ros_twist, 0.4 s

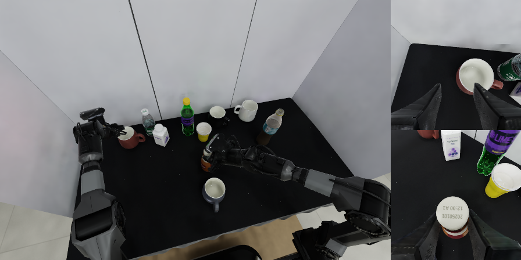R 369 3 137, 54 46 -71, 66 -75 2, 37. L 548 386 164, 56 8 -83, 15 -99 0, 45. Camera 85 127 758, 55 -13 -82, -23 -97 0

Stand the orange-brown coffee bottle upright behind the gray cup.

right_twist: {linear: {x: 0.001, y: -0.002, z: 0.001}, angular: {x: 0.00, y: -0.01, z: 0.00}}
right_gripper: {position: 0.000}
left_twist: {linear: {x: 0.000, y: 0.000, z: -0.001}, angular: {x: 0.00, y: -0.01, z: 0.00}}
left_gripper: {position: 0.046}
